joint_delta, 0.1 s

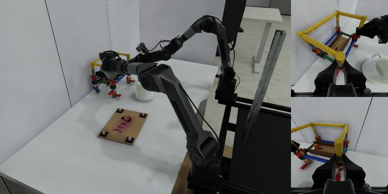R joints 18 112 -62 4 -27 -3, 516 -158 126, 91 25 -33, 26 -97 -1, 14. L joints -20 128 -111 -45 44 65, 519 14 127, 39 -66 -64, -86 -51 0, 14. Camera -31 842 643, 34 -77 -55, -91 -41 0

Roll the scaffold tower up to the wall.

R500500499500501500494 L500500500500500500494
